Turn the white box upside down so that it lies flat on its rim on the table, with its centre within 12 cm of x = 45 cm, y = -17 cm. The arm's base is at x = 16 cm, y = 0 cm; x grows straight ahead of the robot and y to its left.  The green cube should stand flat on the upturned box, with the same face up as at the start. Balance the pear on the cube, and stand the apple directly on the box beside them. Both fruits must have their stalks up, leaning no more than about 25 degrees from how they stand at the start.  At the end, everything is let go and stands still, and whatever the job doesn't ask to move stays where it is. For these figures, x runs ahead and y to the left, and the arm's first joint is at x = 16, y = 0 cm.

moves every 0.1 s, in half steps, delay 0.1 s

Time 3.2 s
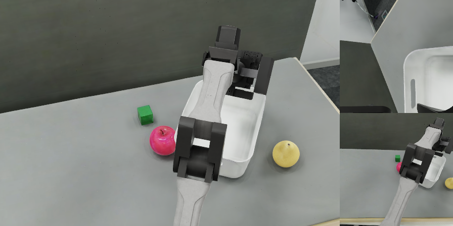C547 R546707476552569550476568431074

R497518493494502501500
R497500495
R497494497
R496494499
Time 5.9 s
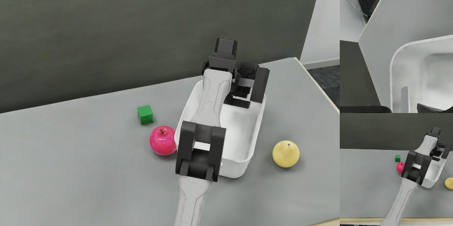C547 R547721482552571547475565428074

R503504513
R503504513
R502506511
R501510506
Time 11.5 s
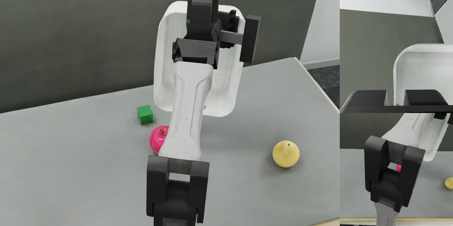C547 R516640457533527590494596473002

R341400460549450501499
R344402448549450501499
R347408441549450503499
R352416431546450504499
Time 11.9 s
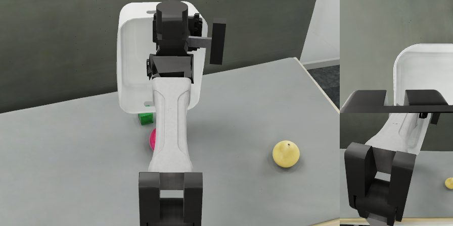C547 R495638454513519597498598481002

R355422424546450506499
R362426413545450508499
R366426404545450510499
R378432398544450512499
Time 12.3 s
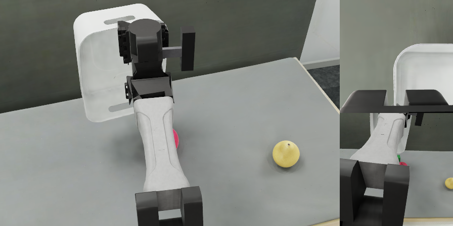C547 R469637443486507599499600492002

R386436396542452512499
R406454411540458513499
R421470424536464512499
R440504456530472511499
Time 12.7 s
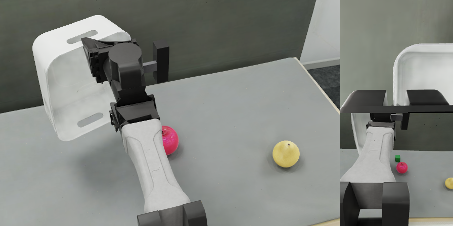C547 R454638431467499594497600500002

R454532477524476510498
R466556494519482508498
R470572505515484507498
R472566506515488507498
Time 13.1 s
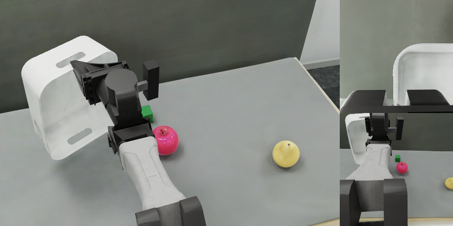C547 R446652426456495590495600503003

R475558501515488507498
R481538494517490508498
R483520492521490509498
R485506494521492509498
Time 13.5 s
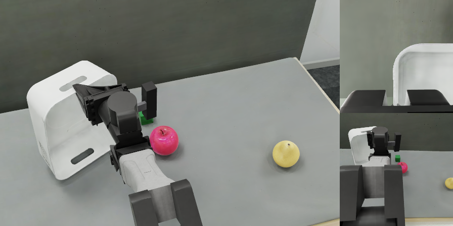C547 R445669427454499589496600500003

R486504497519492508498
R486508499513494507498
R487514501507494504497
R489514502503496503497
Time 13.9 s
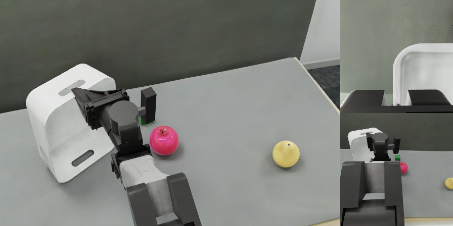C547 R444670426452492587493600506004

R491516502
R491516504
R491516504
R491516504
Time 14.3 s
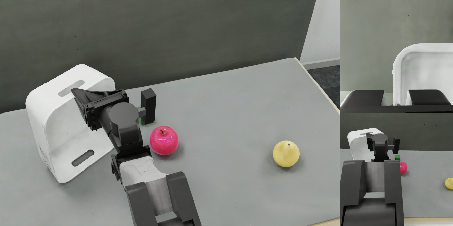C547 R444670426451490587493599507004

R491516504
R493516505
R495514503
R498514502
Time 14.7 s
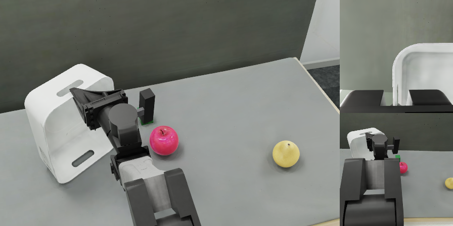C547 R443670426451488586492599509005

R500514502
R500514502
R500514502
R500514502
R500514502
R500514502
R500512502
R500512502
R502512502
R500512502
R500512502
R500512502
R500512502
R500512502
R500512502
R500510502
R500510502
R502510502
R507512495497500497507
R513512487
R528516469497498497500
R537520455495496497500
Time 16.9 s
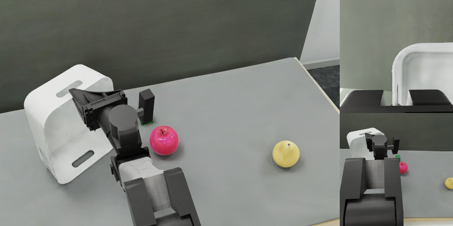C547 R442670426450487586491599510005

R552526442491494494500
R555532437490492491500
R561542432487488487507
R562548428483486484500
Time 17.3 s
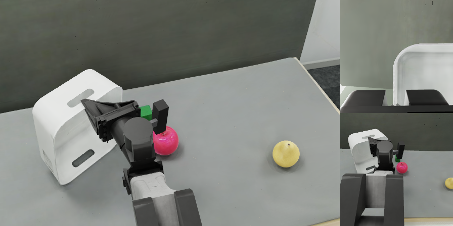C547 R451672417449487585492599510003

R562560426480486481507
R561572424478486479500
R557584423475484476500
R553596422473482473507
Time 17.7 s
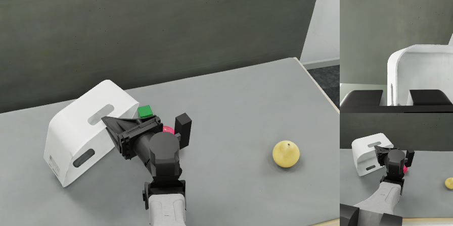C547 R463676407447494584496600505006

R548608425471482473509
R544620424469480472500
R539630427467482472500
R535640426467482472507
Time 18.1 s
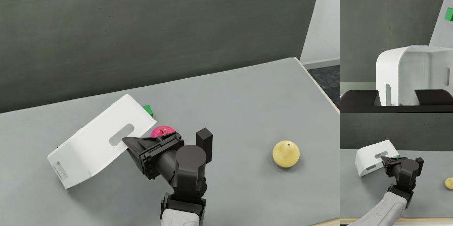C547 R473684399445503583504600499011

R531634429470482477508
R526618430474482480500
R519602437479482483507
R515592442485484484500
